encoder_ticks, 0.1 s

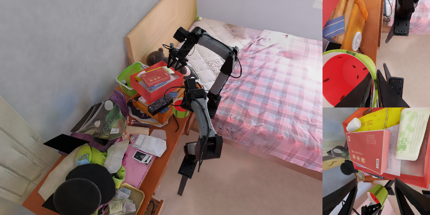R joints -7 82 95 -82 -36 34, 295 -157 294, 36 55 -75, -43 -62 -66, 71. L joints -57 61 67 -74 7 28, 104 24 212, 11 -39 -92, -99 -9 -9, 9. Camera -33 707 1128, 25 -54 -80, -91 -42 0
1968,2983,3128,1119,1639,2438,71,1402,2739,2814,1210,2128,2366,9

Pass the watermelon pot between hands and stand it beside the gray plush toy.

1968,2984,3129,1119,1639,2438,70,1407,2741,2815,1209,2138,2368,0
